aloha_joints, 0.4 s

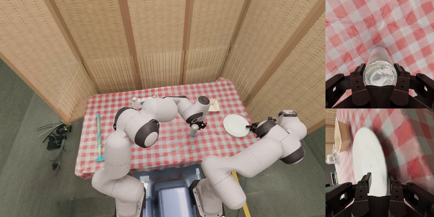R joints -63 54 4 -85 41 97 -101, 424 -656 30, 35 75 -55, -24 -50 -83, 30. L joints -20 28 -30 -112 19 135 -81, 406 -215 127, 0 -1 -100, -43 -91 1, 51. Camera -144 36 1212, 55 -2 -83, -4 -100 -1
[-0.354, 0.487, -0.529, -1.948, 0.338, 2.352, -1.420, 0.60, -1.103, 0.941, 0.067, -1.478, 0.707, 1.693, -1.757, 0.36]

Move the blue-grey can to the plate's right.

[-0.354, 0.488, -0.527, -1.947, 0.338, 2.352, -1.420, 0.20, -1.102, 0.942, 0.067, -1.476, 0.707, 1.693, -1.757, 0.32]
